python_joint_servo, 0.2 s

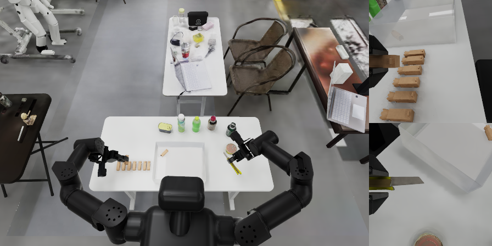R joints -104 -60 125 -96 -90 51 21, 426 -285 169, 2 38 -93, 62 -74 -29, 23. L joints -70 64 -93 -62 -81 -61 35, 421 373 122, 13 -66 -74, 0 74 -67, 17. Camera -91 -18 1378, 54 2 -84, 4 -100 0
right.servo_j([-1.812, -1.047, 2.174, -1.678, -1.577, 0.886, 0.364])
right.gripper.move(0.023)
left.servo_j([-1.218, 1.113, -1.615, -1.085, -1.411, -1.059, 0.615])
left.gripper.move(0.017)

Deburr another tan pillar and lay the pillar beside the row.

right.servo_j([-1.758, -0.994, 2.179, -1.586, -1.641, 0.891, 0.280])
right.gripper.move(0.000)
left.servo_j([-1.240, 1.075, -1.642, -0.999, -1.482, -1.072, 0.609])
left.gripper.move(0.000)
